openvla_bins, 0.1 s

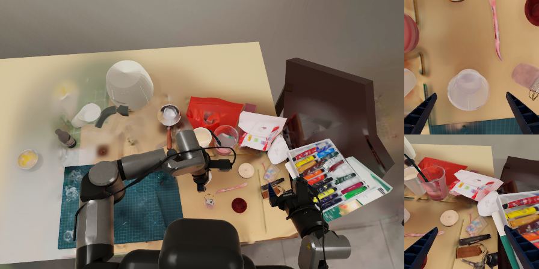R 291 172 1088, -19 -53 83, 97 -21 9, 101. L 4 160 1202, 18 37 91, 8 92 -39, 100. Camera 1246, 0 -39 -92

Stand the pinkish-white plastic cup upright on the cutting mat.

128 128 128 128 128 128 255 128 128 133 128 128 128 255
